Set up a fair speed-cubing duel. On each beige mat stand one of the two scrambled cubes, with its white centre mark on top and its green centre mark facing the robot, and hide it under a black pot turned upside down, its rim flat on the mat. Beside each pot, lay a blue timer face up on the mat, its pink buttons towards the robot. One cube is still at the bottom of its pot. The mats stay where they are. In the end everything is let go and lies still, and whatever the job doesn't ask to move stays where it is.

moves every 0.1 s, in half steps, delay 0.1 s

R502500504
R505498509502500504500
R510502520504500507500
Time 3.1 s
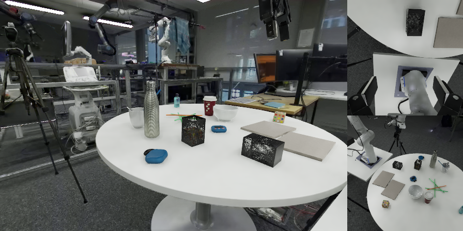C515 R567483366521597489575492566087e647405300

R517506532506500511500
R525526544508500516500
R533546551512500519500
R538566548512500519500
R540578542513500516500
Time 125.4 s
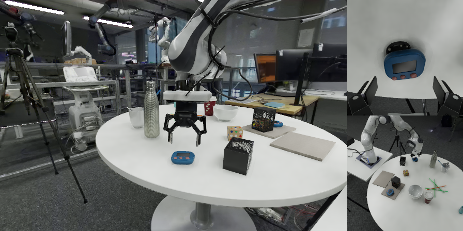C515 R508565378494595470597499477087e585430338

R495542491
R494534492
R492530493
R489526492
R487526493498500505500
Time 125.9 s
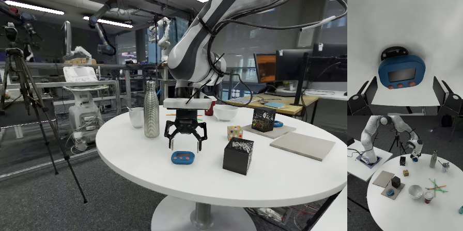C515 R508570377496595470597497477087e583432338

R487524493498500505500
R488524495498500505500
R488524495497500506500
R487520496497500506500
R487516496497500506500
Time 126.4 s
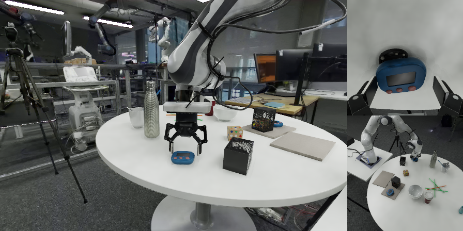C515 R508572376496595470597497477087e582433338

R487516496498500505500
R487514497498500505500
R487512497497500506500
R487512497497500506500
R490510498
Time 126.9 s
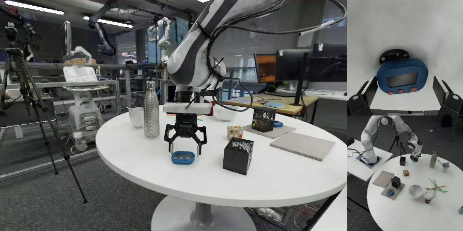C515 R508573376494595470597498477087e582433338

R493508499
R496504500
hold
hold
hold
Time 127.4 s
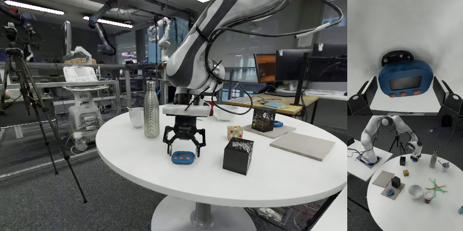C515 R507574376493595469597500477087e581434339

hold
hold
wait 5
R502498499500500500460
R502496499500500500460
R502496499500500500460
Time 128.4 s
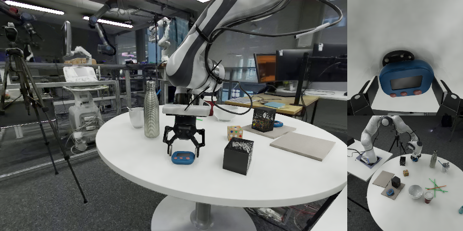C515 R507574376493595469597500477078e581434339

R502498499500500500460
R502492499500500500460
R502488499500500500460
R502474499
R502460499
R506440499
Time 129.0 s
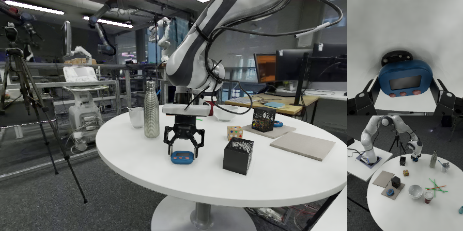C515 R506573376492595469597500477078e582434339

R513424500
R534414500502498495490
R553408502503496494490
R576416503505494493490
R589422503505492493490
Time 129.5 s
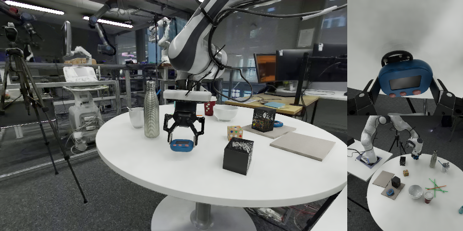C515 R507560378491595470598503479078e588427337

R603436503505490493490
R610444504505488493490
R615454504506486495490
R615458504506486495490
R615462504506486495490
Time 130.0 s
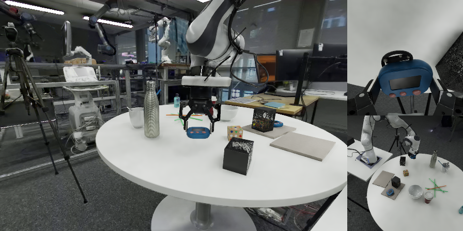C515 R523552381495596473599501484078e598418335

R614466507507486496490
R612470507508486498490
R611472510508486498490
R610476513507486501490
R608478514507486501490
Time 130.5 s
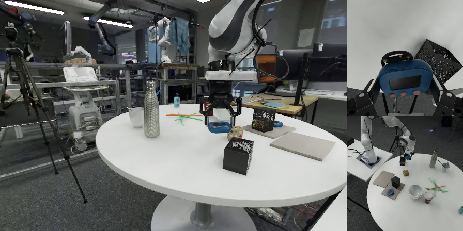C515 R541548384499597475600499492078e609412333

R608480516505484502490
R608482516505484502490
R606482517505486502490
R606484517505486502490
R606486517505486502490
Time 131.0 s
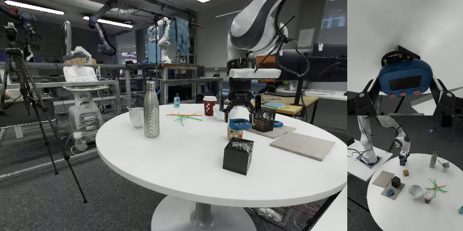C515 R558547387500597476600500499078e618408333

R603488517505486502490
R603492517503486501490
R601494517503486501490
R601496517501486502490
R601496517501484502490
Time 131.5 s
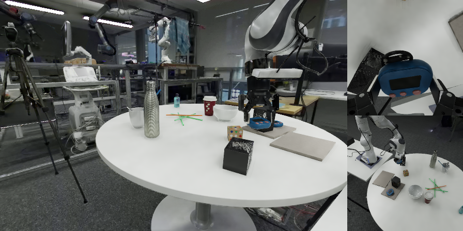C515 R578547390502597475600500508078e628406332

R601498517501484502490
R600500518500486500490
R600504518498486501490
R600506518498486501490
R600510518497486499490
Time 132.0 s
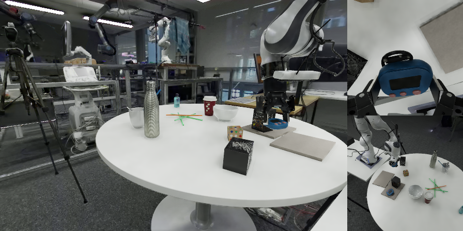C515 R595549393504596474599500516078e633405333

R600514518497486499490
R598520519497486499490
R596526520496486497490
R592536522497486495490
R587544525497486495490
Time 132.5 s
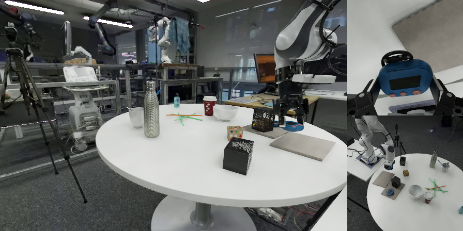C515 R611552395504595470597503522078e634406335

R573548523499488494490
R558548522499490494490
R540544520502494495490
R529540521
R522536520
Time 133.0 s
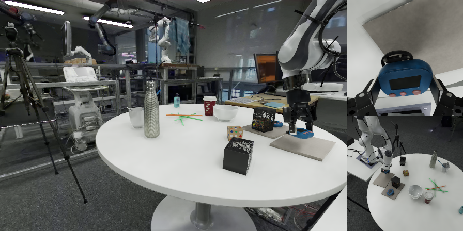C515 R621560396508595469596501528078e629408340

R517534520
R515534519
R510532520
R507526519
R506524520
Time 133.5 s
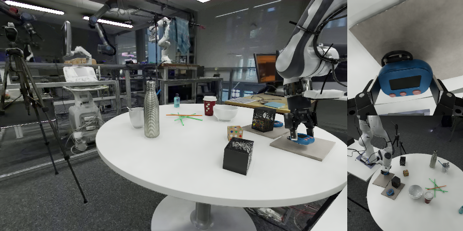C515 R622566396508595469596501528078e624410344

R504522521
R505522522
R505516522e488514524
R507516521e490514523
R507516521
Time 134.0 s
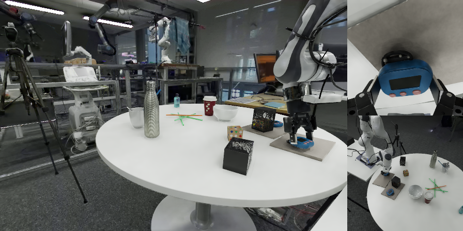C515 R622569396508595469596501528078e621412346

R507512521
R504508521
R501506520
R501504520
R501502520
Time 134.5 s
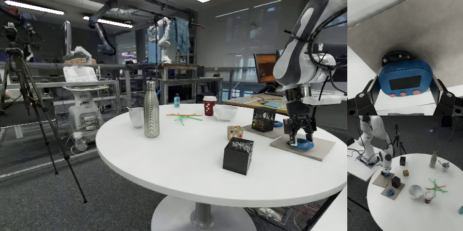C515 R623570396508595469596501528078e620413348

R503502519
R502502517
R504502512
R501502506
hold
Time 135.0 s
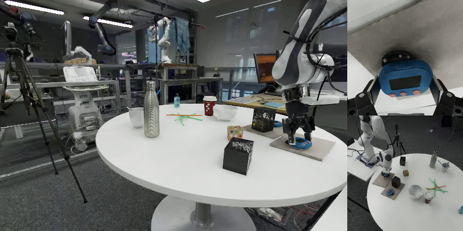C515 R623570399509595471596500528078e620413348

hold
hold
hold
hold
R499498498498500501514
R499498498498500501510
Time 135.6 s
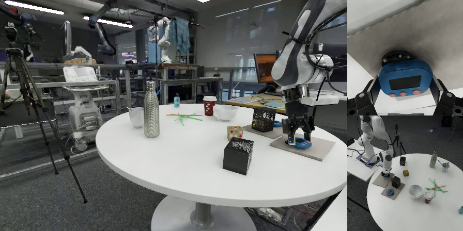C515 R623570399509595470596500528078e619413349

R499494498498500501510
R500490500498500501506
R498478501
R499464503
R499442503
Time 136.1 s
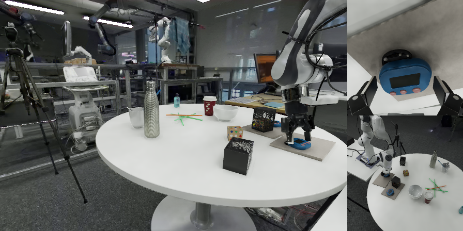C515 R623570400508595471596500528087e621412348

R499424503
R490408503503502501500
R479398502505506502500
R461404502513510503500
R445412502519514506500
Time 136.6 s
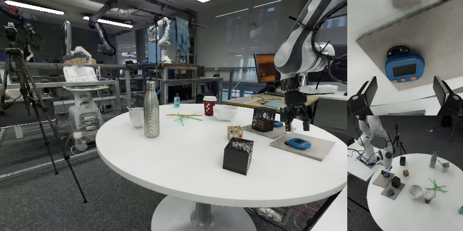C515 R620558404507596474596500528087e628409341

R433428501526518507500
R425442498531520507500
R419458499535522507500
R412468500537524506500
R411478501539524505500
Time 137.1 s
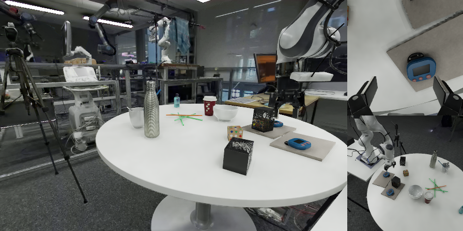C515 R608548409502599490598500518087e637405333

R410484504539524505500
R411490506540524504500
R412494507539524502500
R415500510539524502500
R417506514538524500500
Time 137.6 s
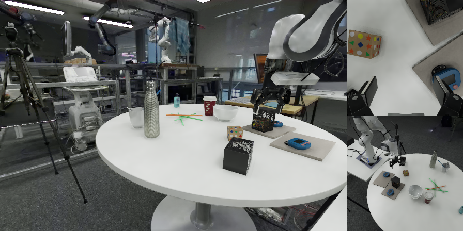C515 R589544413500598519600500502087e636405330

R426516518536524500500
R428522522535522498500
R437522526530520498500
R444524527526518498500
R455522526520514499500
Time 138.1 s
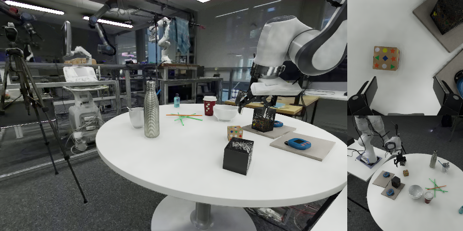C515 R576546416503592539599501490087e629406333

R465522523516512496500
R470520520515510494500
R473520518515508494500
R474520516515508494500
R479522515514506493500
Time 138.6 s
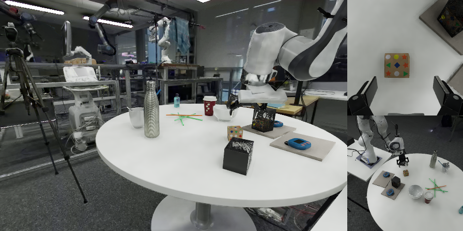C515 R570549418506589545599502484087e622408337

R486518512512506494500
R489518513511504494500
R490516512509504495500
R490516512509504495500
R494512510509502495500
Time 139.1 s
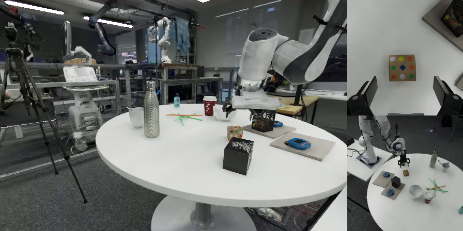C515 R568552420508587548598502481087e618410339

R493512508509502495500
R495514507509502495500
R497510506509502495500
R498508505506500495500
R500504504506500495500
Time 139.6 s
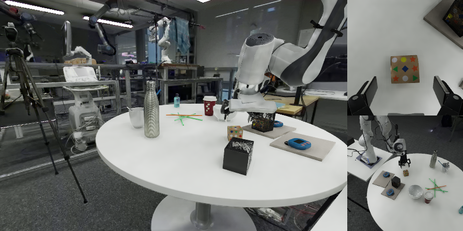C515 R566554420509586550598501480087e615411341

R500502504504500495500
R502500504504500495500
R502500504505500497500
hold
hold
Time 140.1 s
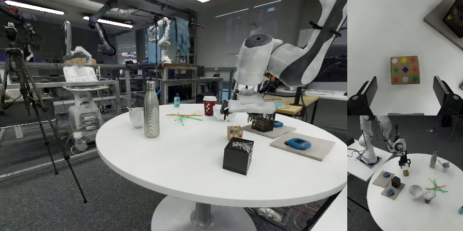C515 R566554421510585551598501480087e615412341

hold
hold
hold
hold
hold
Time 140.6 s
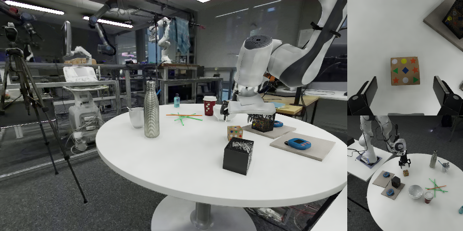C515 R566554421510585552598500480087e614412341

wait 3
R500504500
R498508501
R500520504
R500532509502500499500
R499538512
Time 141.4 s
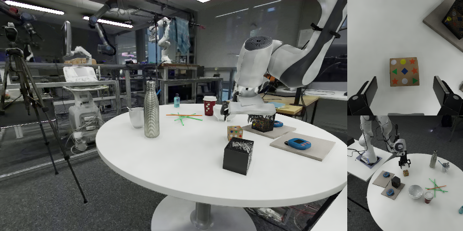C515 R567555421511585552598500480087e613412341

R497540511
R495540512
R494538510
R495536512
R496534509498500501500
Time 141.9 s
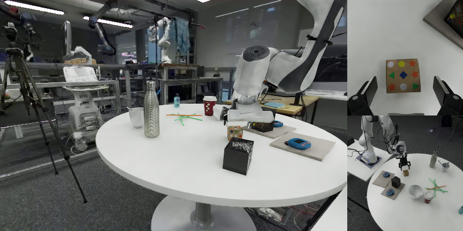C515 R568561424512584553598499480087e608416345

R495526507
R494524505
R494522505
R496522505
R495518503
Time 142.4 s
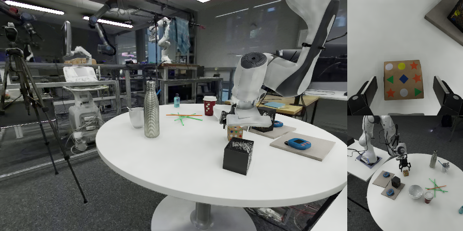C515 R568565425513583554598498479087e605419347

R495518503499498503500
R495518503
R496514500
R495512498
R495508498
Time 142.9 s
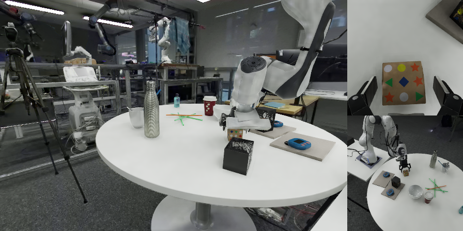C515 R568567426513583555598498480087e603420348

R494504497
R494504497
R495504496
R496504497
hold
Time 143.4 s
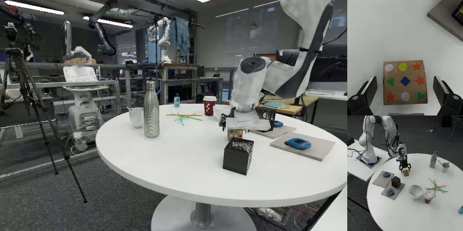C515 R567568426512583554598499480087e603420349

hold
hold
hold
hold
R502498499500500500460
R502498499500500500460
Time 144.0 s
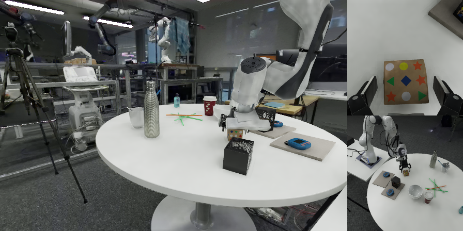C515 R567568425511584554598499480085e603421349

R502498499500500500460
R502498499500500500460
R502494499500500500460
R502490499500500500460
R502476499500500500460
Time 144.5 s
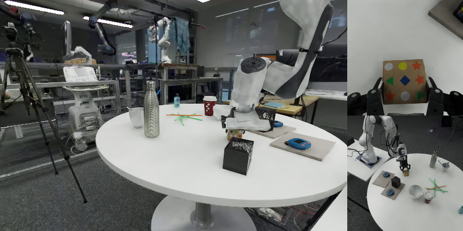C515 R567568426511584554598499480057e603420349

R502460499500500500460
R504438498
R507418496496500500490
R524404490487498500490
R544398484479496502490
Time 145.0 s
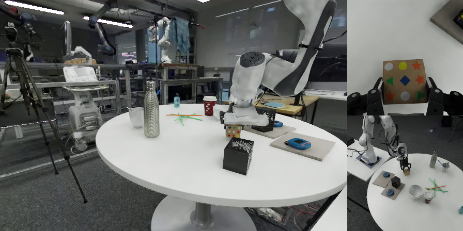C515 R565561427510584553598500480056e608417347

R563406479468494503490
R559428474472492503490
R560440469469490505490
R547458465472490503490
R551462464468490503490
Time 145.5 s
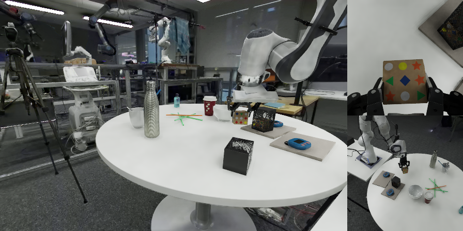C515 R574549428507592539599500483056e620410342

R545470465472490503490
R560468467468488503490
R552472466471490501490
R565470464465486502490
R575468461459484503490
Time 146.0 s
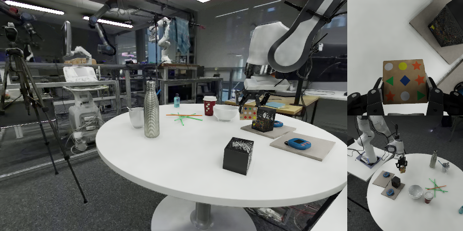C515 R582545427503597524599500487056e626408338

R587470460454482503490
R592468464453480504490
R592472468453480504490
R588476470453480504490
R585482472453480504490
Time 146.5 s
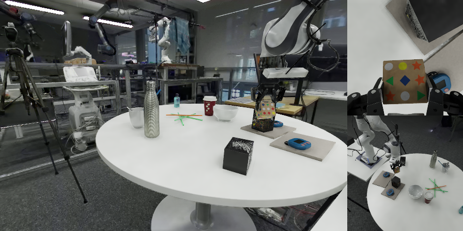C515 R601542424503600498600497497056e631406337

R581486474453480504490
R578496478450480503490
R576504481448480504490
R573512485445482502490
R571516488442482501490
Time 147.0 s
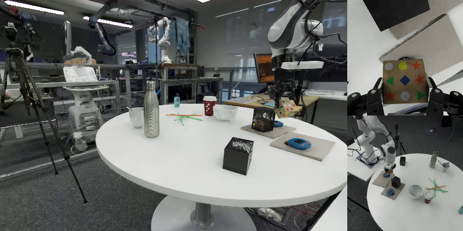C515 R620540420506595471600496509056e632409343

R567522490441484499490
R562524493439484500490
R556530496438486498490
R555532497438486498490
R549540499439488495490e474606628
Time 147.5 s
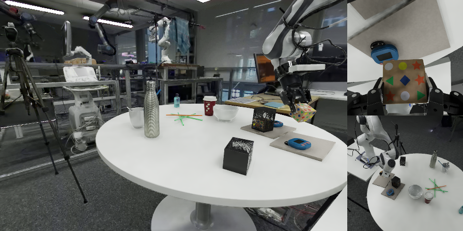C515 R635544418514580442598496518056e626419361

R547544500441488495490
R537546501448488495490
R526546502456490498490
R513540503466492500490
R501530502474494502490
